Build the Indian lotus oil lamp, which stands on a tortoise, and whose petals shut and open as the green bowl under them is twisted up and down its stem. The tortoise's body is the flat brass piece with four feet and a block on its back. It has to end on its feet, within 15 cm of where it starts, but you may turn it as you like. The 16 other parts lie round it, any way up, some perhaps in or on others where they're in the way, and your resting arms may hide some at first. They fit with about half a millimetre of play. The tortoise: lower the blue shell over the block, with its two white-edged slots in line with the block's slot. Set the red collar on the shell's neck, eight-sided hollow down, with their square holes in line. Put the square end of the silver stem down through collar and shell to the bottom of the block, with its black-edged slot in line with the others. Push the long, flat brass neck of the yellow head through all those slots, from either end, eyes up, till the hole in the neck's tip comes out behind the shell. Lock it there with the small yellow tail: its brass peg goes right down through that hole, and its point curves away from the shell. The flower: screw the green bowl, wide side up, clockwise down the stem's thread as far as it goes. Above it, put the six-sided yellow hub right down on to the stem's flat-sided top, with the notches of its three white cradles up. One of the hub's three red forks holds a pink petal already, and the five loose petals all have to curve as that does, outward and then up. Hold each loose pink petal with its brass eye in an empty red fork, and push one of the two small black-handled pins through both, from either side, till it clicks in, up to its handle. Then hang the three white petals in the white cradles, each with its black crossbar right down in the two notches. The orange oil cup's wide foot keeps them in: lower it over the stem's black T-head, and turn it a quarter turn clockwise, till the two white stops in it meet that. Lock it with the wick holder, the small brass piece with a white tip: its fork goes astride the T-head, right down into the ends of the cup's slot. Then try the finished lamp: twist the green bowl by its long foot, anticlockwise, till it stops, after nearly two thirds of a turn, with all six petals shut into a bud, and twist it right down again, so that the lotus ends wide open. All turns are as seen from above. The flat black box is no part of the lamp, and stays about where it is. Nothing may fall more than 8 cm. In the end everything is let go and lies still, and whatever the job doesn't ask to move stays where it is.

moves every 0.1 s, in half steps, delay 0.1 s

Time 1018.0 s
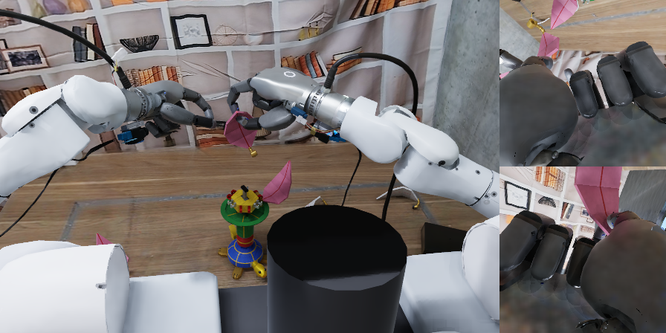C536 R496595422435571527536560429001e626611348 L484599425572569513471513595024e394600325

L529532507507496495500
L532536497
L526532497500498496500
L522524504504496496500
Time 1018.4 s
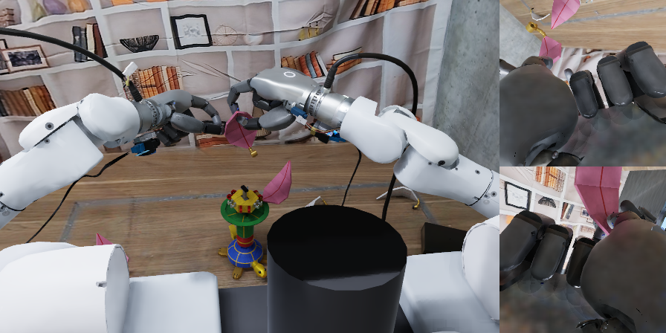C536 R496595423435571527536560429001e626611348 L488604427573566517468510594024e396604326

L520522500
R498498496 L521518496
R497496494 L518512498
L514508501
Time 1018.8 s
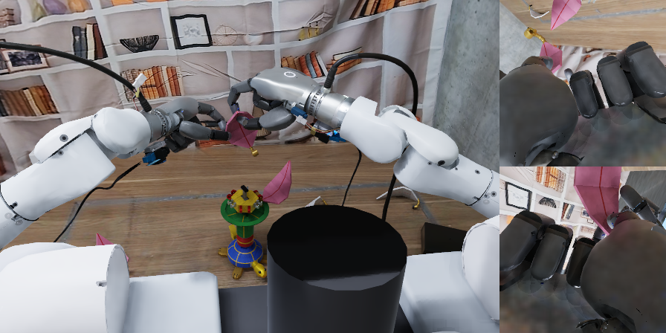C536 R496596423435571527536560429001e626611348 L491607428574565519467510594024e398608327

L512508503
L510508501e499492506
L510506501e497492506
L510508503
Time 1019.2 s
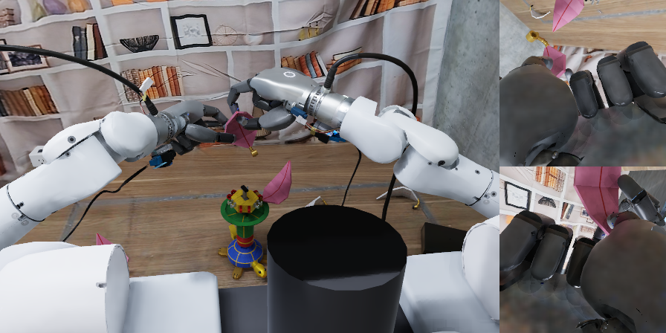C536 R496595423435571527537560429001e626611348 L493609428574565519468510594024e398608328

L510506503
L506504503500500500477
L502500502500500500477
hold
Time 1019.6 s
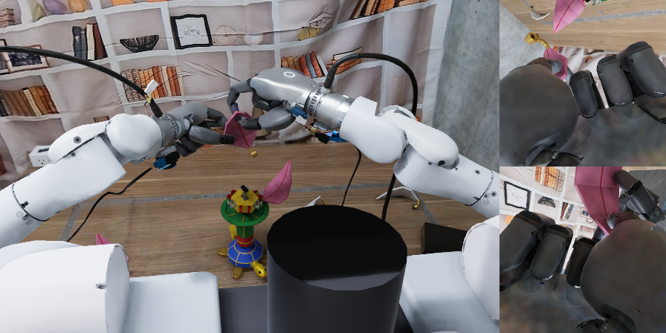C536 R496595422435571527537560429001e626611348 L495610428574565519468510594002e399608329

hold
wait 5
R502500502500500500524
R502498504500500500524
R510492501500500500514
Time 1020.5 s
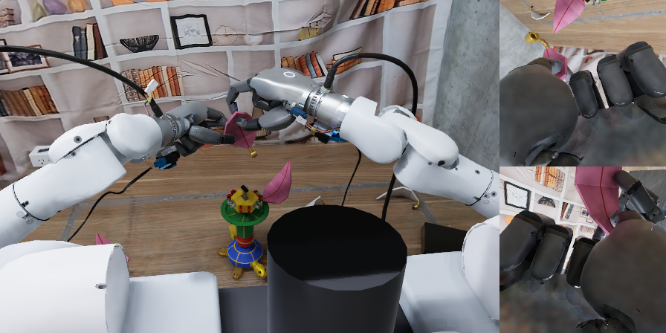C536 R496595423435571527537560429014e627611348 L495610428574565518468510594002e399608329

R517484494
R523478490
R523472486
R532462483
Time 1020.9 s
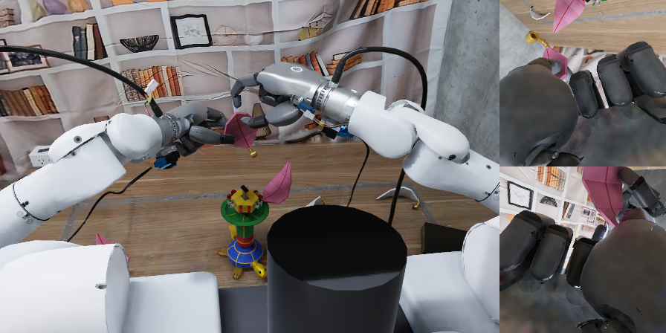C536 R499592422435571526536560429021e629608346 L495610428574565518468510594002e399608329

R538454480
R525468488
R508486497
hold
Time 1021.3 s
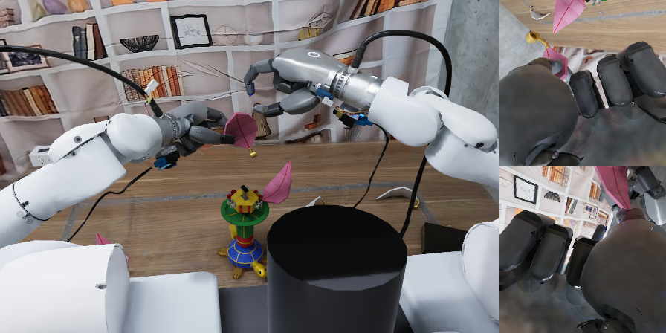C536 R505585420435571527536560429021e633603342 L495610428574565518468510594002e399608329

R498502496
R498502496
R498502496
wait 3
R518524506507494493500
R535546514512488483500
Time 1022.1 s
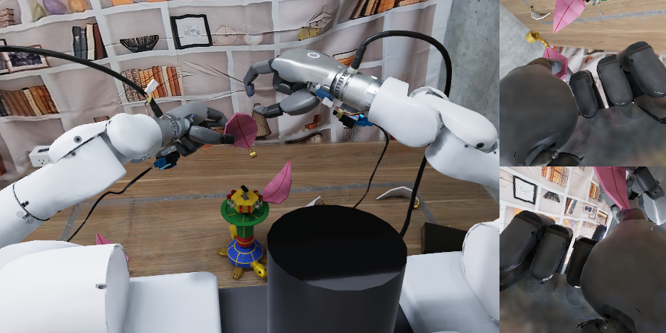C536 R505586418435571527538561430021e633603342 L495610428574565518468510594002e399608329

R544550525510492483500
R542548524512492483500e501510486
R542556520512490481500e495522489
R540556520510492483500
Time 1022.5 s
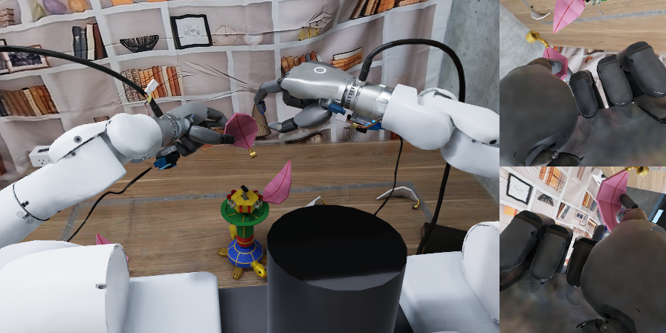C536 R512596421443577528552561440021e636600338 L495610428574565518468510594002e399608329

R540556522510492483500
R538560518512490483500
R538564518512490483500e492520503
R539564516510490483500e489526507
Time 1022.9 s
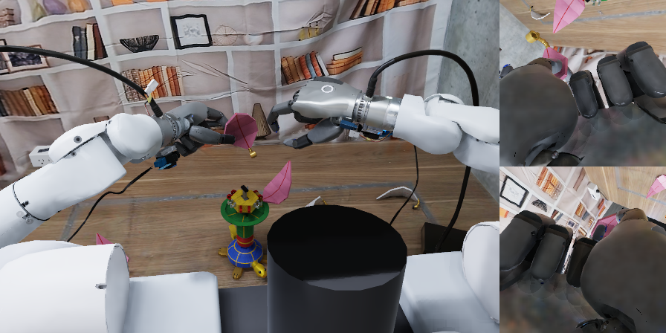C536 R519608423451581531564558450021e636600338 L495610428574565518468510594002e399608329

R538560518510490483500
R538558520512490483500
R537560516510488483500
R537562516510488483500e489516513
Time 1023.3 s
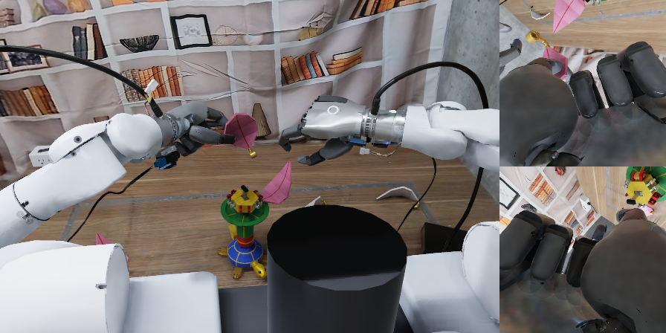C536 R527621426459584535575553461021e634603339 L495610428574565518468510594002e399608329

R536560518512490483500e489518511
R521534510505494492500
R521534510505494490500
R527550513509490487500
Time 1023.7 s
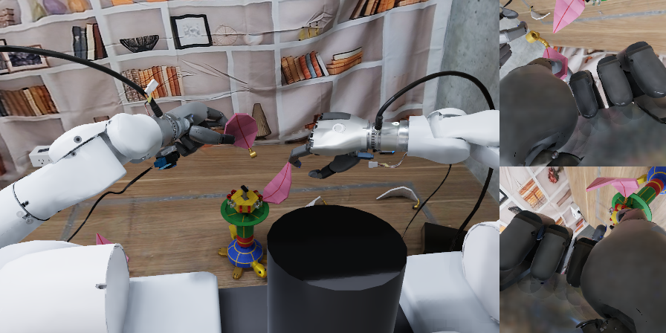C536 R533632428466586538583547470021e633605341 L495610428574565518468510594002e399608329

R533562513510490485500
R519536508505494490500
R517536508505494490500
R525550511511490487500
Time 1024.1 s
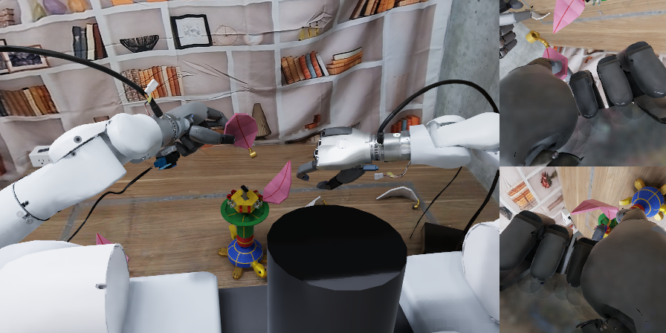C536 R538641430472587541589540478021e632606342 L495610428574565518468510594002e399608329

R533564511510490485500
R518538506505494492500
R516538506505494492500
R523552510509490487500
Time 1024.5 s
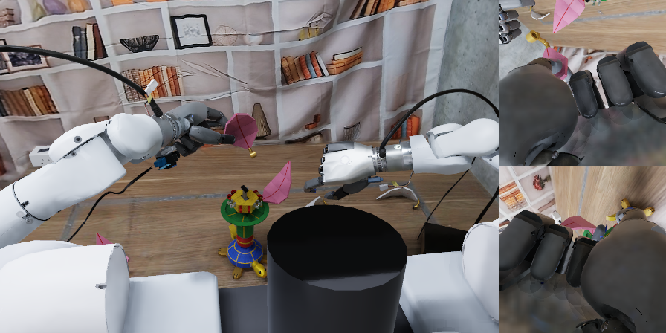C536 R544651432477586545593533486021e631606343 L495610429574565518468510594002e399608329

R529564511510490485500
R516536506505494492500
R516538506505494492500
R525552511509492487500
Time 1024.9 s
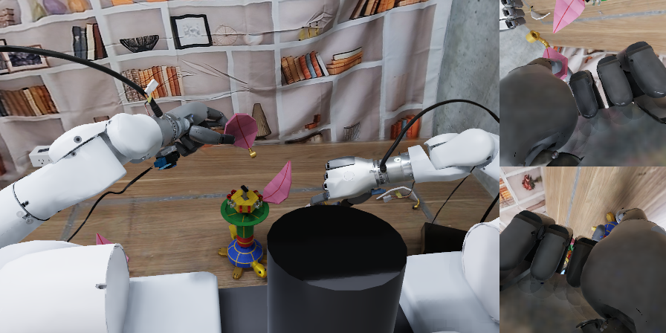C536 R548661433481585549597525494021e631607344 L495610429574565518468510594002e399608329

R531568509508490485500
R516542504505494490500
R516540506505496490500
R521554508509490487500
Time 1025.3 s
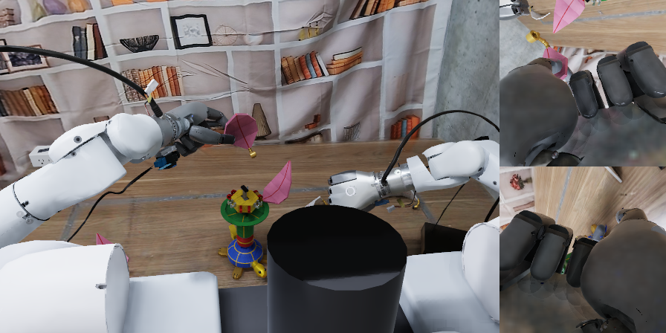C536 R553671435487583554599516500021e630608345 L495610429574565518468510594002e399608329

R526564505507490487500
R514542503503494492500
R512532505503496494500
R513530507505496494500
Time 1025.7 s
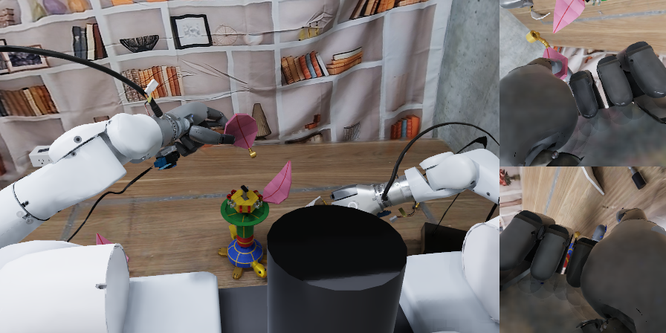C536 R558681436490582557600508506021e629609345 L495610428574565518468510594002e399608329

R514530505505496494500
R508526503503496494500
R506520503502498496500
R506516503502498498500
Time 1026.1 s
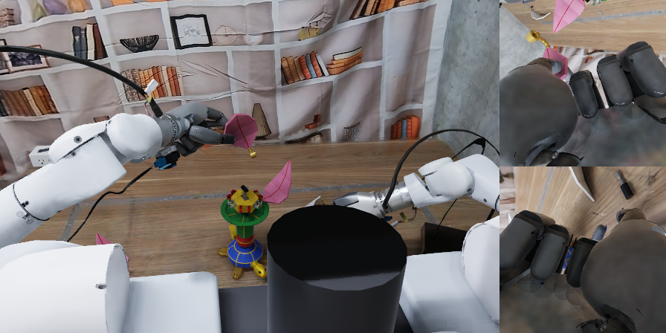C536 R560686438492580559600503509021e629610346 L495610428574565518468510594002e399608329

R506514503502498498500
R506516501500498496500
R504516502
R504514502502498498500
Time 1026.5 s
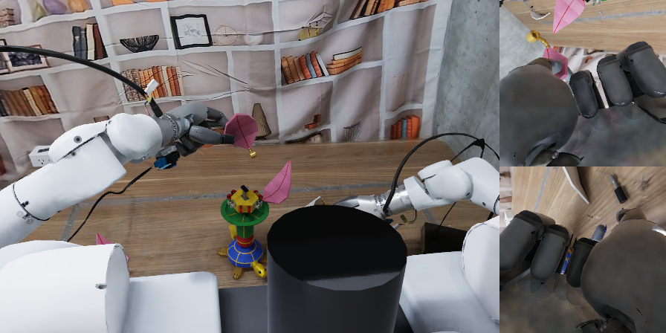C536 R562689438493580560599501510021e628610346 L495610429574565518468510594002e399608329

R502508502e502492504
Re504490504
R502502500
hold
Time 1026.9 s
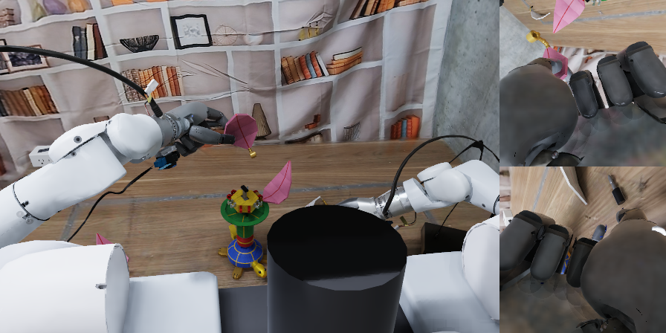C536 R562690438493579561599500511021e628609347 L495610429574565518468510594002e399608329

hold
hold
R498520516
R495538532500498500500
R493540529
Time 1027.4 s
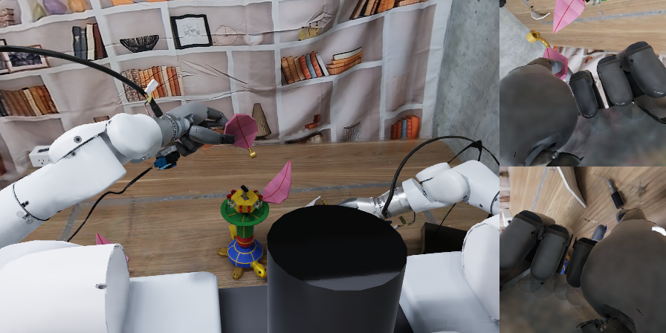C536 R562693440493579561599500512021e627610348 L495610429574565518468510594002e399608329

R498530524
R500522518
R497518512
R497516510
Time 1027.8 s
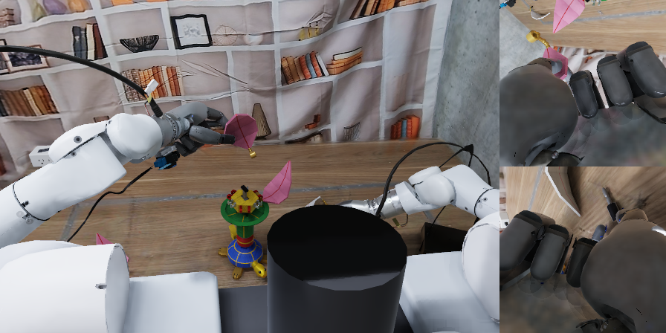C536 R561698445493579561599500512021e622614353 L495610429574565518468510594002e399608329

R499516510e492494517
R499514512e492492517
R503518510
R500514504
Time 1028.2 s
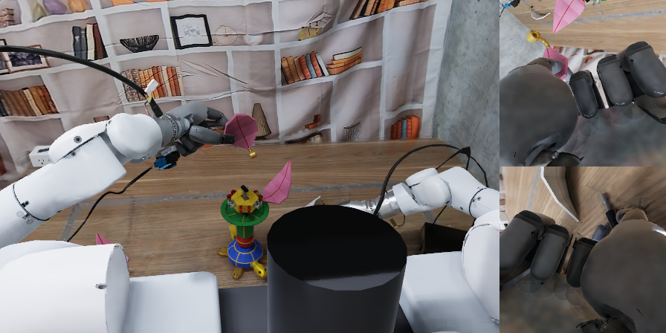C536 R561701447493579561599500512021e620613355 L495610429574565518468510594002e399608329

R496506500
R498504500500498500492
R498504502502498500492
R502504500500500500482
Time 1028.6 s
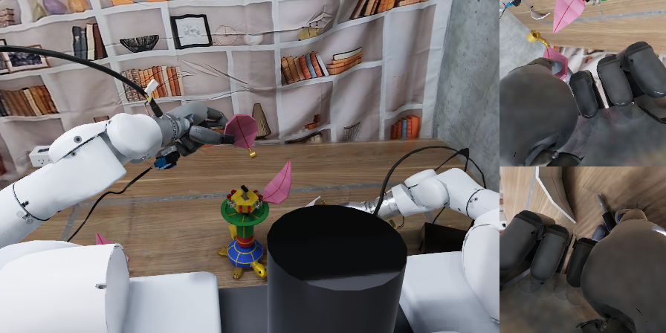C536 R561702448492579561599500512018e619614356 L495610429574565518468510594002e399608329

R504504498500500500485e503488506
R502500498500500500494e505486507
R504496498498498498494
R500480500498498500494
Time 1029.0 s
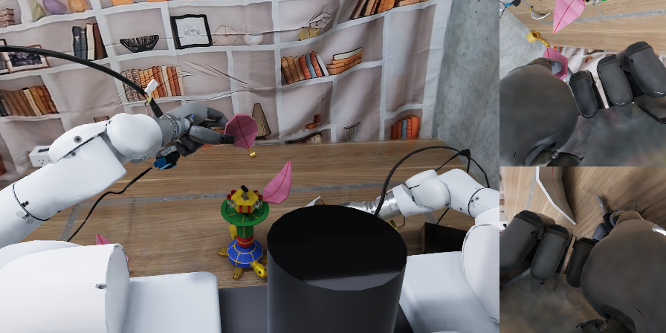C536 R561702448492579561599500512008e620612357 L495610429574565518468510594002e399608329

R498468504
R496462502
R492462499
R492476499
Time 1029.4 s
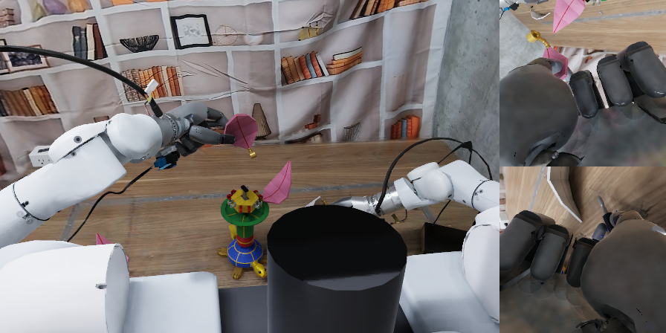C536 R561697447492579560599500513008e622610357 L495610429574565518468510594002e399608329

R494490499
R498496500
hold
hold
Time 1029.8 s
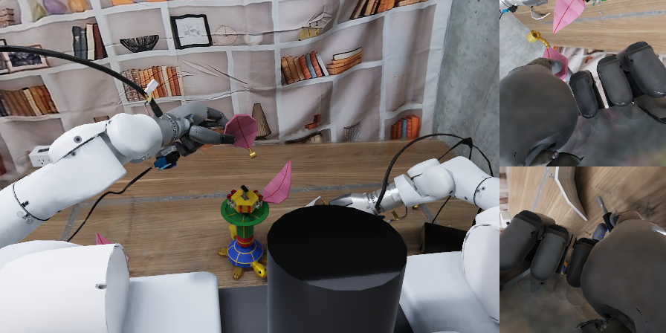C536 R561695447492579561599500513008e623609356 L495610429574565518468510594002e399608330

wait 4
R492480479504500502494 L491514505492494497500
R486460458507498507494 L483526510482488494500
R479452446507494509494 L478532514479486492500
R484470464504494504494 L487516511488492495500
R473474467505496507494 L485516511488490497500
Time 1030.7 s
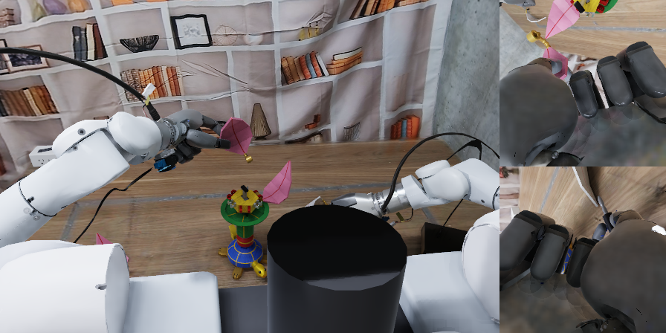C536 R559688441488576563599504514008e629605349 L492615430575564517462521590002e401610332

R464466460507498511494 L481524512482488494500e508496521
R457462449507496511494 L478530516479486494500e508496521
R469476467505496507494 L482518514488490497500
R467478471505496509494 L487520513488492497500
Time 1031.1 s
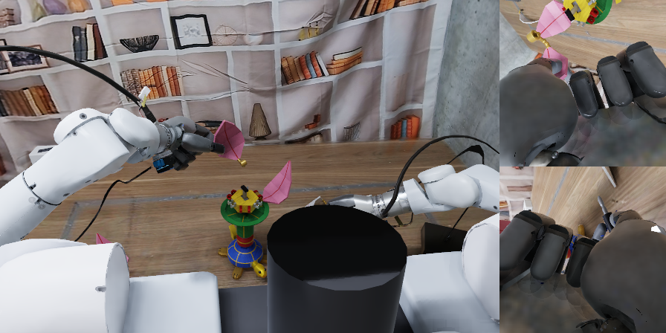C536 R553681433482573567598509516008e634601343 L488620432576564515456532584002e403610335

R459472466505500513494 L483534510481490494500
R450466457505500515494 L477540514479486494500
R465478466503498508494 L478522514488490497500
R465478470503498508494 L478522516488490499500
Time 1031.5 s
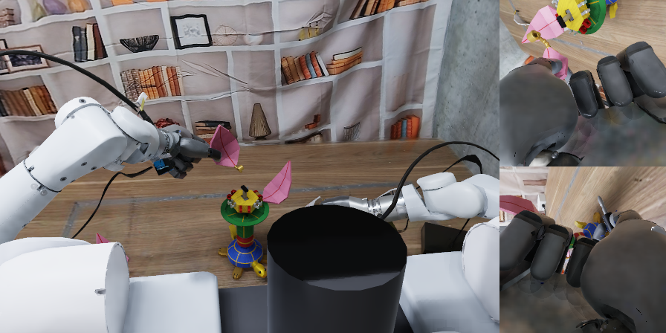C536 R545675427476569569597516517008e636599339 L486626434577562513452544576002e403608338

R455470467505502513494e507506473 L479532512482488496500e493474513
R446466458505502515494e505508468 L472534517480486496500
R463478472503500510494 L478520516488490497500
R464474476503502510494 L483522512486490497500
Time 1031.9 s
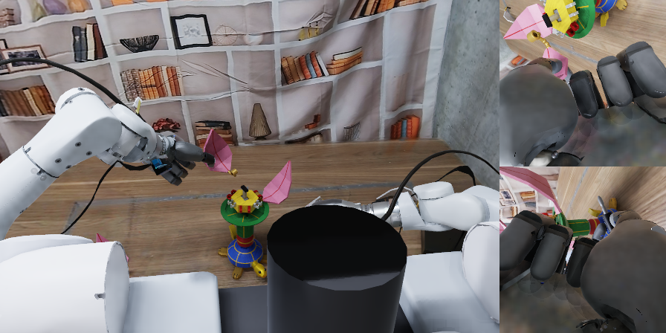C536 R537670421472565571596523517008e637599335 L482632436578561512448554566002e402605340

R454468473505506515494 L487530511481488494500e498478516
R442464462504504519494 L478534518480486496500
R463480472501502512494e498522478 L480520514488490499500
R464480476501504512494e496530476 L483522510486490497500
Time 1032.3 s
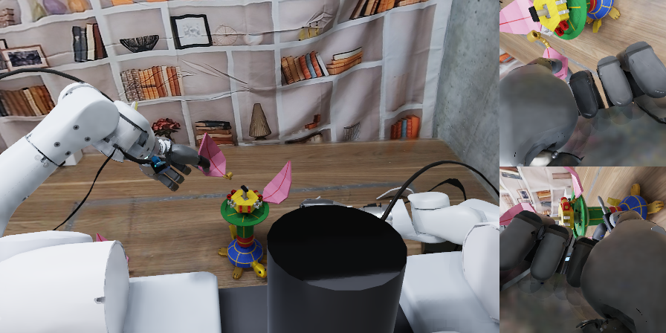C536 R528663416468560573594532514008e638600332 L479638438579560511445563555002e402602343

R452468479502508516494 L481530512482490494500e497478512
R441460470502508518494 L472536517481486494500e497474514
R458474476501504514494 L479524512486490497500
R456476477498506516494e485546472 L481526512486490497500
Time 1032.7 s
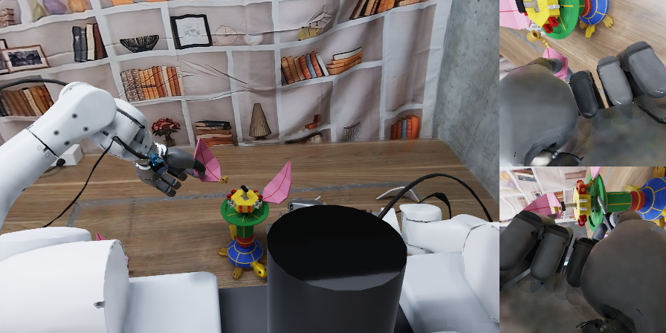C536 R519658411466556576590541510008e636606328 L475643440581558510444571543002e403599345

R446474480498512520494e477564466 L483532512481488494500
R438468474498512522494 L481538512477486494500e506476525
R438468482497516526494 L489530509482488496500e500468518
R431472485495518528494 L491524507490492501500
